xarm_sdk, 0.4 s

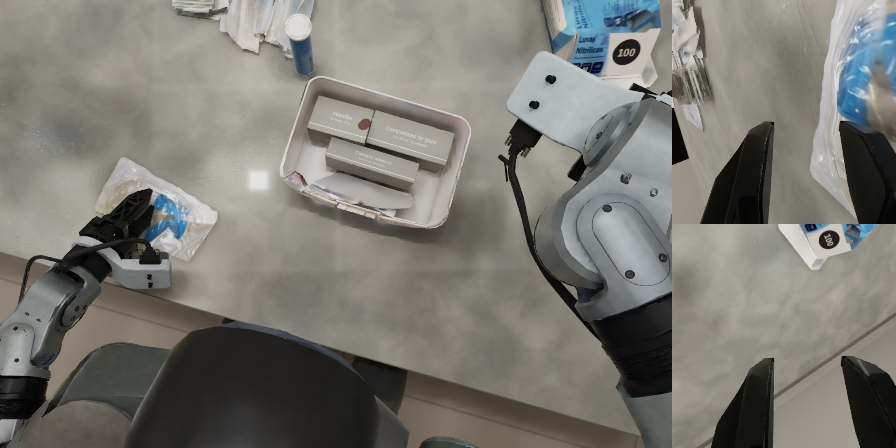R 343 -195 289, 47 -29 -84, 84 -17 52, 30. L 147 272 47, 78 -10 -61, -61 7 -79, 30. Camera 157 4 695, 7 2 -100, 31 -95 0
right.set_servo_cartesian([343.4, -195.2, 288.7, 148.0, 9.3, 72.8])
right.set_gripper_position(313)
left.set_servo_cartesian([146.7, 271.7, 47.1, -127.7, -0.4, -97.2])
left.set_gripper_position(315)

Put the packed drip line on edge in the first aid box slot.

right.set_servo_cartesian([343.4, -195.2, 288.8, 148.1, 9.3, 72.8])
right.set_gripper_position(309)
left.set_servo_cartesian([148.2, 271.3, 24.4, -128.2, -0.4, -97.1])
left.set_gripper_position(313)
